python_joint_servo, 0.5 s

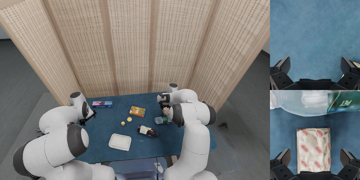R joints -3 34 1 -107 -1 141 126, 640 -268 62, 0 1 -100, -14 99 0, 85. L joints -1 -10 24 -147 5 137 102, 407 416 187, 0 0 -100, -78 62 0, 85. Camera -121 -5 1103, 70 5 -71, 4 -100 -3
right.servo_j([-0.047, 0.596, 0.019, -1.865, -0.012, 2.462, 2.196])
right.gripper.move(0.085)
left.servo_j([-0.026, -0.167, 0.414, -2.560, 0.091, 2.400, 1.779])
left.gripper.move(0.085)

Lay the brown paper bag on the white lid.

right.servo_j([-0.045, 0.651, 0.014, -1.846, -0.008, 2.499, 2.189])
